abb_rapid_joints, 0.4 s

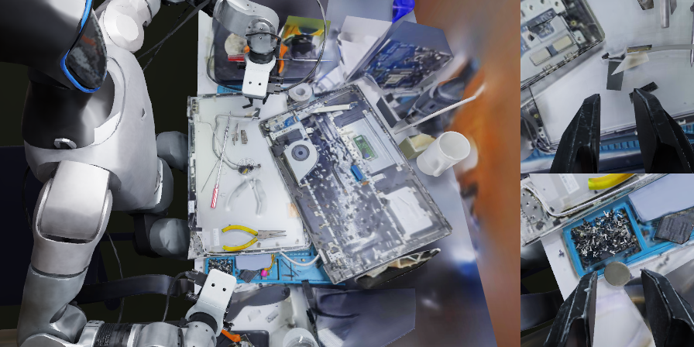R joints 22 -51 -14 -11 5 11 76, 141 -243 23, 15 54 -83, 91 -41 -11, 30. L joints -45 73 -50 -10 -10 16 -72, 237 163 41, -8 -34 -94, -98 20 1, 20. Camera 222 -244 712, 2 32 -95, 100 -5 0
T_ROB_R: MoveAbsJ [21.8,-51.0,-14.1,-11.4,4.7,10.8,75.9], vmax, fine, tool0;
T_ROB_R: g_MoveTo 29.8;
T_ROB_L: MoveAbsJ [-44.8,73.4,-50.3,-9.6,-9.9,16.0,-71.6], vmax, fine, tool0;
T_ROB_L: g_MoveTo 20.2;

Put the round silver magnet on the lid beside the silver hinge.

T_ROB_R: MoveAbsJ [21.8,-51.8,-10.6,-8.3,5.9,7.9,72.7], vmax, fine, tool0;
T_ROB_R: g_MoveTo 29.4;
T_ROB_L: MoveAbsJ [-36.5,79.9,-41.6,-4.8,-25.6,7.0,-68.6], vmax, fine, tool0;
T_ROB_L: g_MoveTo 19.5;
